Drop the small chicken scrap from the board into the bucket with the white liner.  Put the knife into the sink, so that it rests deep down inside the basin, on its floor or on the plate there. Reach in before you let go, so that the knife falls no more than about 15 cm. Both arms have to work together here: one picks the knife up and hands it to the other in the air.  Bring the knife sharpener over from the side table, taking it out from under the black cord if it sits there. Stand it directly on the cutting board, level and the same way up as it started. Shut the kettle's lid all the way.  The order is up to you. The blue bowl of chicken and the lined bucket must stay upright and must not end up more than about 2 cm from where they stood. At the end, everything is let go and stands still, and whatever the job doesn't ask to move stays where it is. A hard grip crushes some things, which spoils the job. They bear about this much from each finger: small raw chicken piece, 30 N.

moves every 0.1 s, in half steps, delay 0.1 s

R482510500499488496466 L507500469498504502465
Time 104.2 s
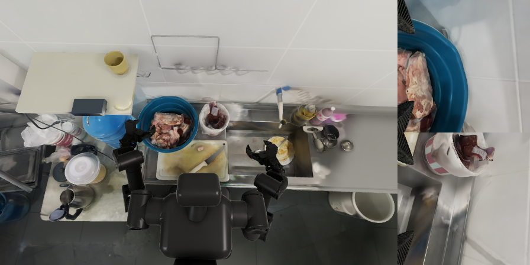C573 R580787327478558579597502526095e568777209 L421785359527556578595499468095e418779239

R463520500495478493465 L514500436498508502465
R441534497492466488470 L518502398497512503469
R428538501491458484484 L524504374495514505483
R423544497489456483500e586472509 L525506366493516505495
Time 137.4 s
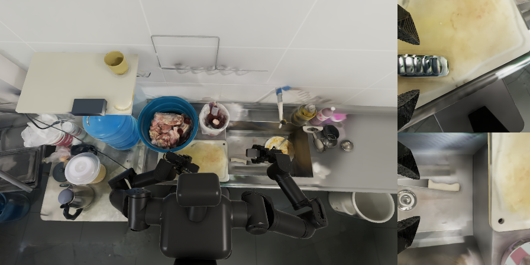C573 R585825313480596519507482598059e620741221 L479817290521597492453503412070e396765255

L472464504501498486500
L488482499500500492500e469470493
L492496498e487484505
hold
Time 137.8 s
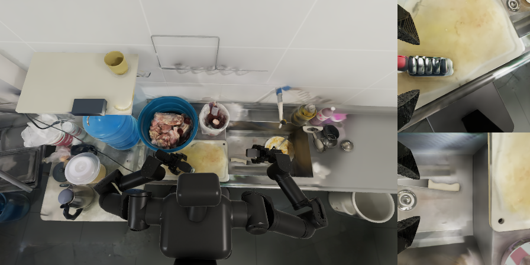C573 R585825313480596519507482598059e620741221 L474811292530595493454508411070e386757251

hold
hold
hold
hold
hold
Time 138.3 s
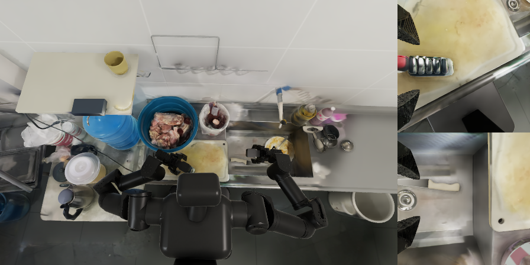C573 R585825313480596519507482598059e620741221 L474811291530595493454508411070e386757251

hold
hold
hold
hold
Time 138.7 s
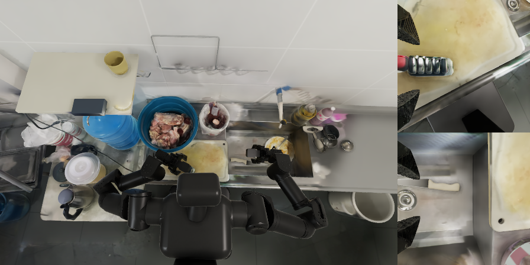C573 R585825313480596519507482598059e620741221 L474811291530595493454508412070e386757251

hold
hold
hold
hold
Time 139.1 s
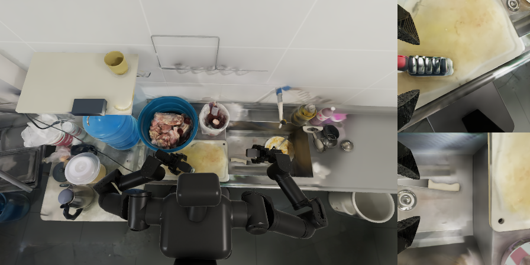C573 R585825313480596519507482598059e620741221 L474811291530595493454508411070e386757251

hold
hold
hold
hold
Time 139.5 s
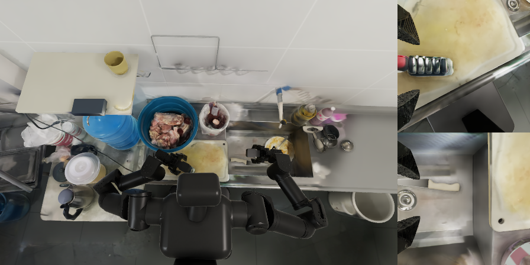C573 R585825313480596519507482598059e620741221 L474811291530595493454508411070e386757251

done
